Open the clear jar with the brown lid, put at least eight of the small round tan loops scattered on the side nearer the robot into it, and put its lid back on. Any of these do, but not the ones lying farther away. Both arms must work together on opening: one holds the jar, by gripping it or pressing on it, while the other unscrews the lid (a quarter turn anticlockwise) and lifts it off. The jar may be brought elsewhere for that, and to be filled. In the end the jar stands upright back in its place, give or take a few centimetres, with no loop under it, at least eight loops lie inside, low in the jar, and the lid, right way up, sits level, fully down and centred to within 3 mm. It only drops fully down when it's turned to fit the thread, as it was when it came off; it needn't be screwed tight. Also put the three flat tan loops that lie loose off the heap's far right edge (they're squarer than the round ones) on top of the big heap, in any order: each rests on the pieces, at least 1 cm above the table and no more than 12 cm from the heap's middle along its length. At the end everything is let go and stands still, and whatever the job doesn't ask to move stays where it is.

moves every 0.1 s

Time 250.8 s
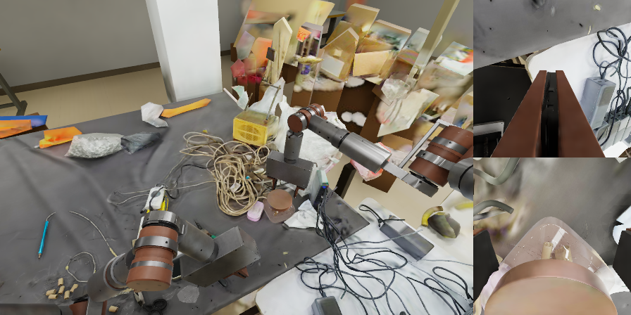C541 R543658387501600501589499454072e599587334 L504642308546588512585453523000e420636291 E500539

R503498506
R501493502
R500488501
R500486501
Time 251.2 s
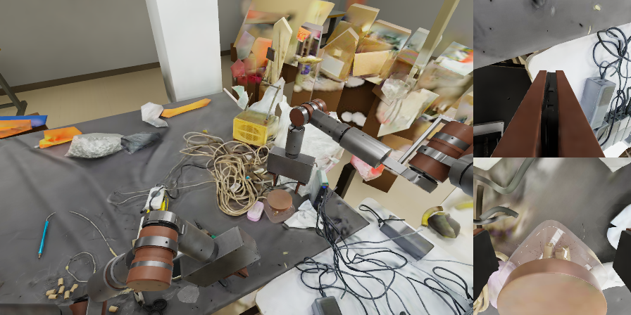C541 R543656388501600499589499454072e598585335 L504642308546588512585453523000e420636291 E500539

R500486501
R500486502
R500486502
R501486501
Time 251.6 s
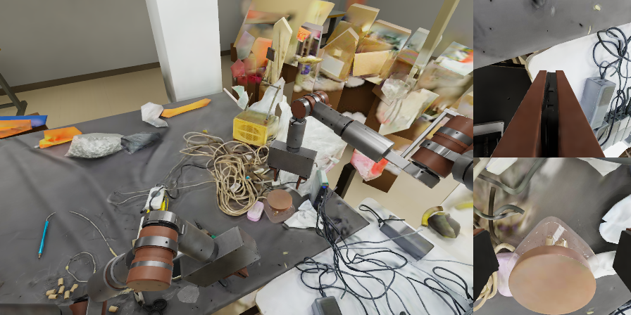C541 R544649389501600499589499454072e598582336 L504642308546588512585453523000e420636291 E500539

R500490501
R500497501
hold
hold
hold
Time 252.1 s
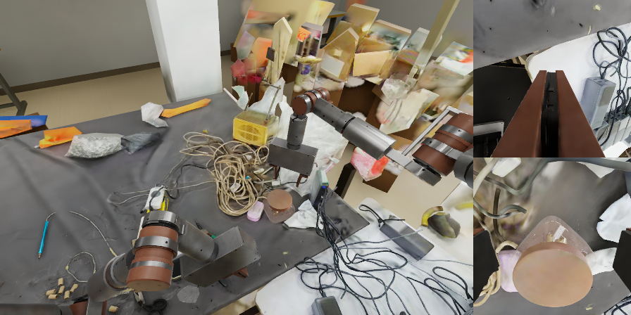C541 R544647389501600500589499454072e599581336 L504642308546588512585453523000e420636291 E500539

R499501496500505500460
R498502492500509500460
R498503492500507500460
R498503493500506500464
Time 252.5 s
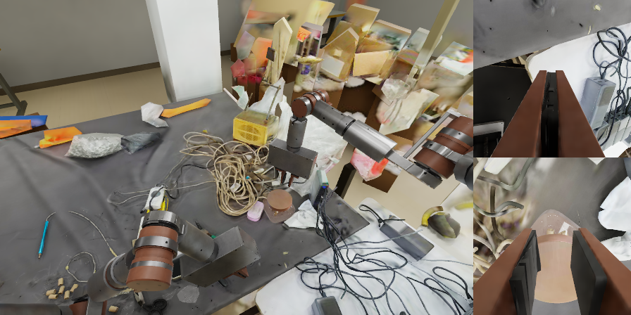C541 R543648387500600500583500444010e600583335 L504642308546588512585453523000e420636291 E500539

R498503493500507500481
R499502494500507500500
R499502495500505500500
R499502496500504500500
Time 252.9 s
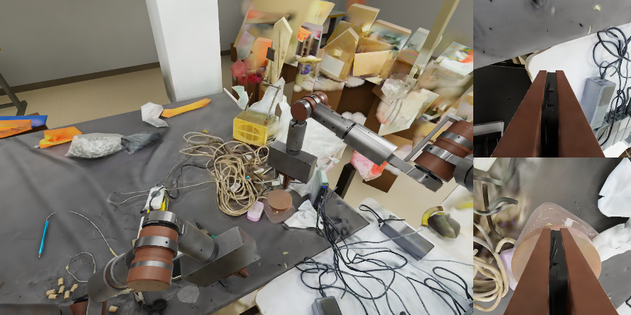C541 R542648384500600500578500437000e601585335 L504642308546588512585453523000e420636291 E500539

R499502496500505500500
R499502496500505500500
R499502496500504500500
R499501496500504500500
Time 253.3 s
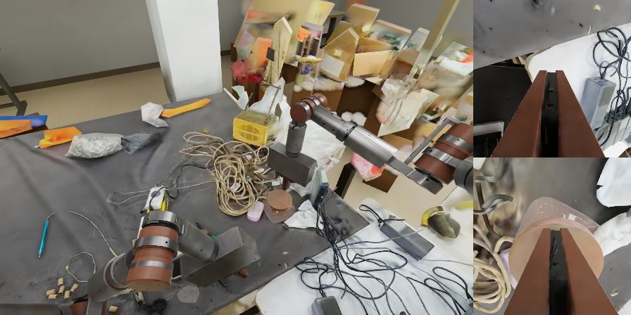C541 R542649382500600500573500431000e602586335 L504642308546588512585453523000e420636291 E500539

R499501496500503500500
R499502498
R500502499
R500502498
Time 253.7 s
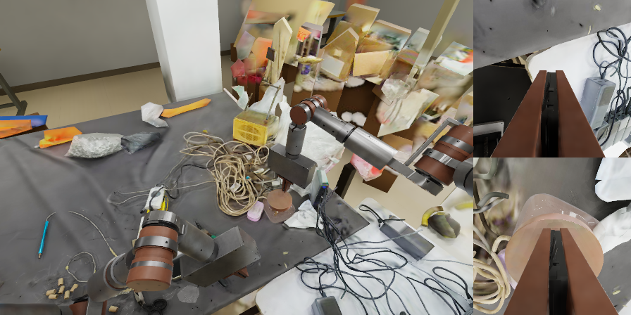C541 R541650381500600499571500430000e602587334 L504642308546588512585453523000e420636291 E500539

R500502498
R500502499
R499502499
R499502498
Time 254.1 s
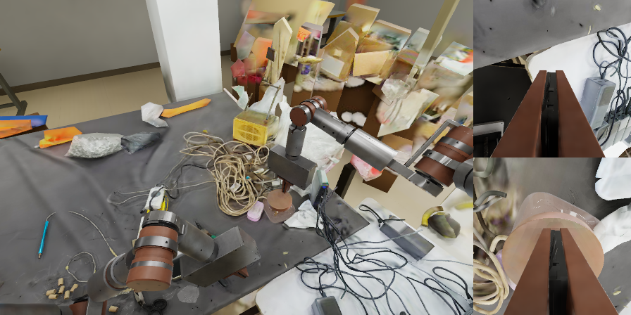C541 R541651381500600499571500430000e602588334 L504642308546588512585453523000e420636291 E500539

R499501498
R500502499
R500502499
R500502498
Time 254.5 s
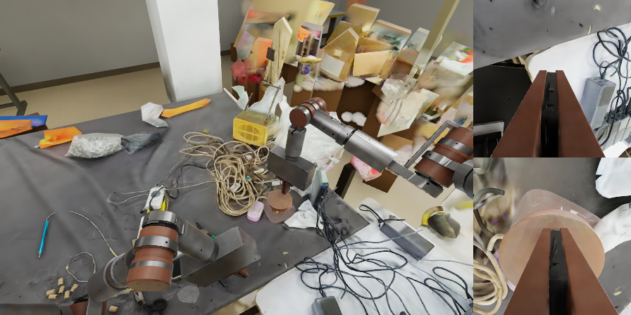C541 R541651380500600499571500430000e602588334 L504642308546588512585453523000e420636291 E500539

R500502498
hold
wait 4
R500501500
R500502500
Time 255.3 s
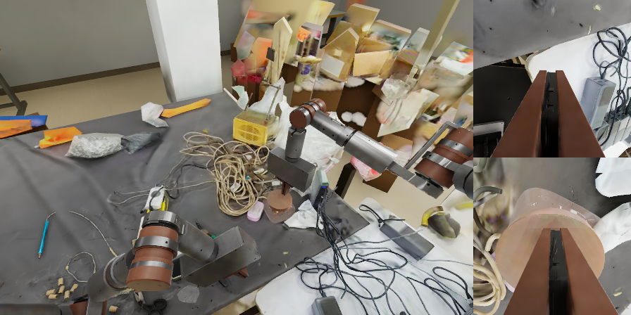C541 R541652380500600499571500430000e603589334 L504642308546588512585453523000e420636291 E500539

R500502500
R500503500
R500503500
R500502500
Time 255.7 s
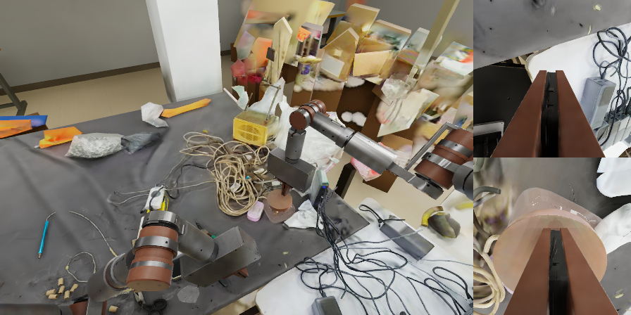C541 R541653380500600500571500430000e603589334 L504642308546588512585453523000e420636291 E500539

R499502501500497500500
R499502501500493500500
R500501500500496500500
R499501501500496500500
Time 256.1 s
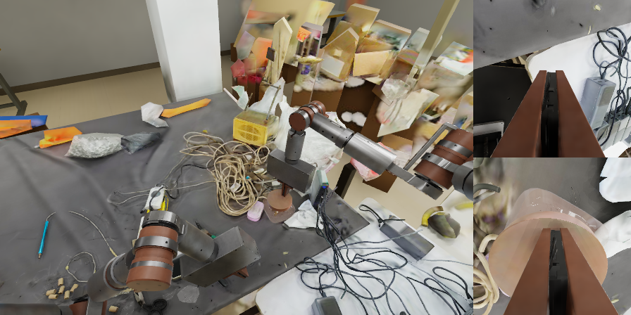C541 R541654380500600499576499435000e602589334 L504642308546588512585453523000e420636291 E500539

R499501501500493500500
R500501500500496500500
R500500500
hold
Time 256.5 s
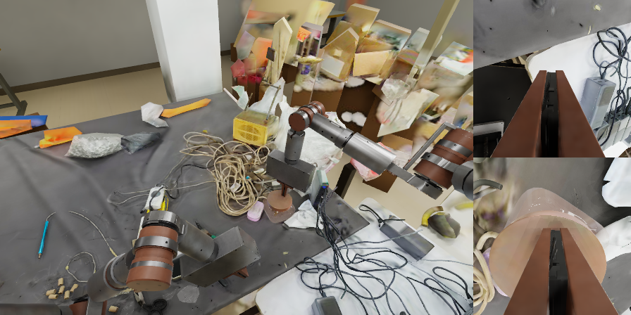C541 R541654380500600500579499439000e602589334 L504642308546588512585453523000e420636291 E500539

hold
R499501501500497500500
R499502501500494500500
R499501500500496500500
hold
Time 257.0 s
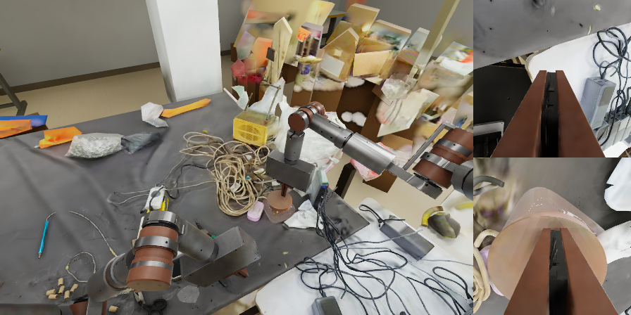C541 R541655380500600500582499443000e602589334 L504642308546588512585453523000e420636291 E500539

hold
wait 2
R500495500
R500491500
R500491501
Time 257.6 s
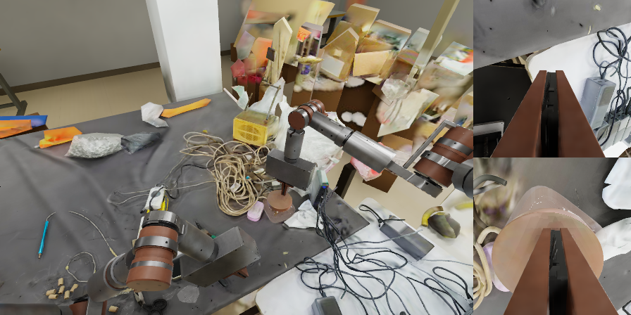C541 R541652380501600499582499443000e602588334 L504642308546588512585453523000e420636291 E500539

R501493503500500500540 L500500500500500500540
R503494504500500500540 L500500500500500500540
R503494504500500500540 L500500500500500500540
R502495504500500500532 L500500500500500500532
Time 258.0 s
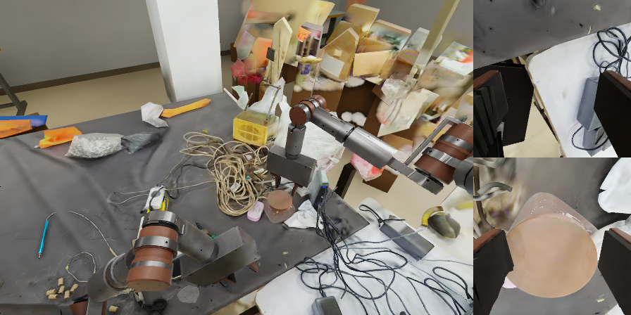C541 R541650381501600500582499443054e602586335 L504642308546588512585453523054e420636291 E500539

R502495503500500500518 L500500500500500500518
R502496503
R502497503
R502497502
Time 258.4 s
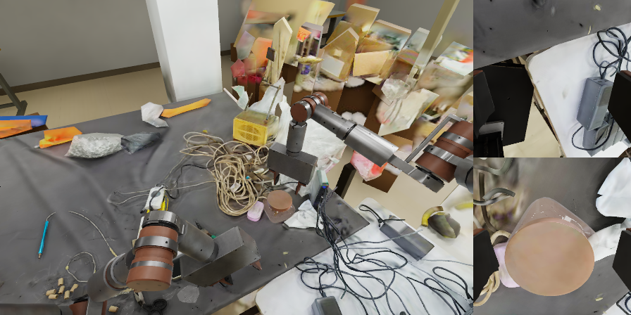C541 R542648383501600500582499443072e602585335 L504642308546588512585453523072e420636291 E500539

R502497502
R502498503
R501498502
R501498502
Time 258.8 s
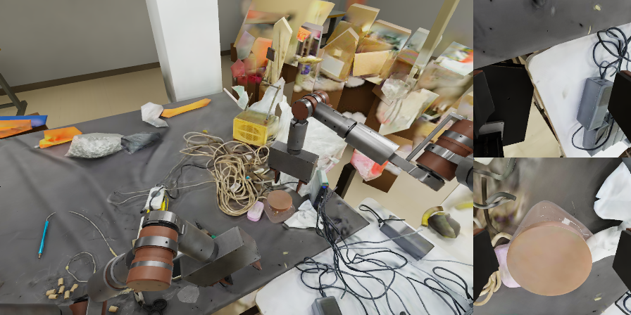C541 R543647384501600499582499443072e602584335 L504642308546588512585453523072e420636291 E500539

R501498502
R501498501
R501499502
R501499502
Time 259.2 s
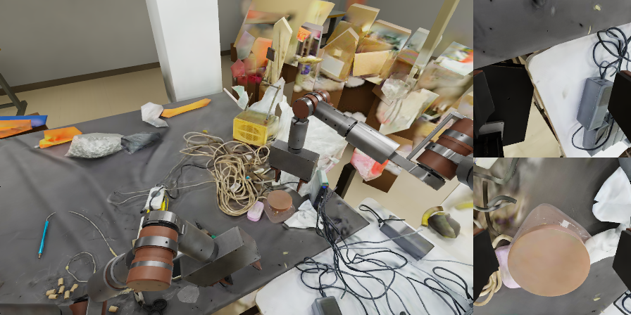C541 R544647384501600499582499443072e602584335 L504642308546588512585453523072e420636291 E500539

R501498501
R502498502
R501498502
R501499501
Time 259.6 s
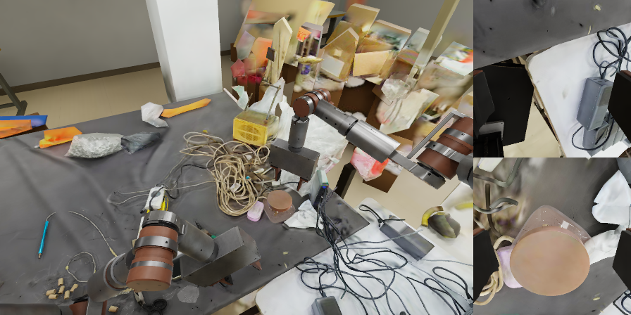C541 R544646385501600499582499443072e602583336 L504642308546588512585453523072e420636291 E500539

R501499502
R501498502
hold
hold
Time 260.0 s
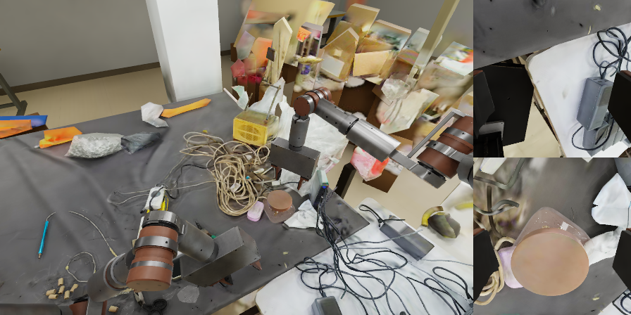C541 R544646386501600499582499443072e602583336 L504642308546588512585453523072e420636291 E500539

hold
hold
hold
hold
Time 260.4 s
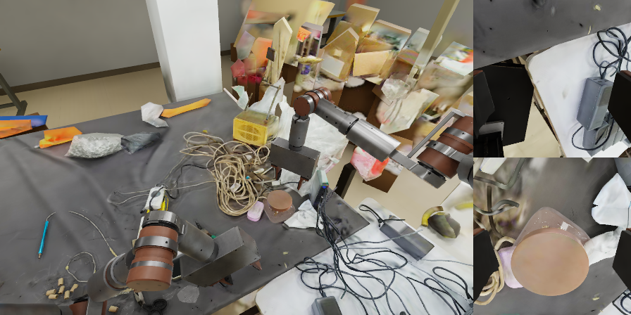C541 R544646386501600499582499443072e602583336 L504642308546588512585453523072e420636291 E500539

hold
hold
hold
hold
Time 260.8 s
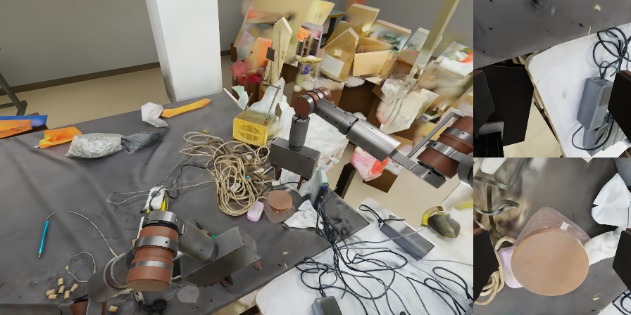C541 R544646386501600499582499443072e602583336 L504642308546588512585453523072e420636291 E500539

hold
hold
hold
hold
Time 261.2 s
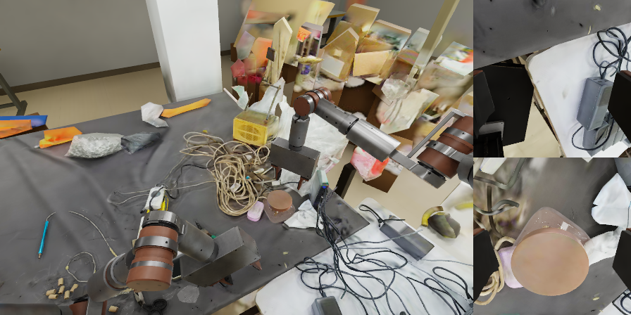C541 R544646386501600499582499443072e602583336 L504642308546588512585453523072e420636291 E500539

done
